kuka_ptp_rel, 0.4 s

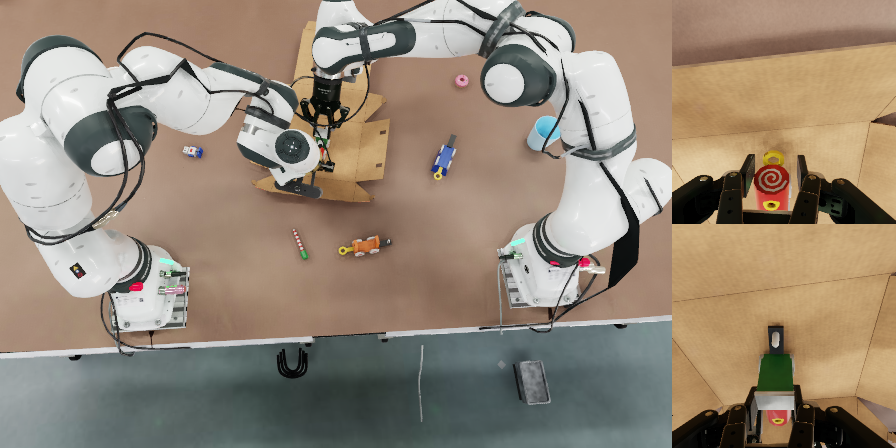R joints 29 51 23 -81 13 115 58, 367 36 62, -51 16 -85, -30 -95 0, 38. L joints -56 23 -2 -134 61 163 82, 285 67 31, 33 -8 -94, 32 95 4, 45. Camera -255 16 1139, 31 0 -95, -6 -100 -1

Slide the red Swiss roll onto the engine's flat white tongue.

R: GRIP(0.0)
L: PTP_REL {A1 -8.94, A2 -0.48, A3 4.52, A4 -1.01, A5 21.09, A6 -5.68, A7 -24.81}
L: GRIP(44.7)
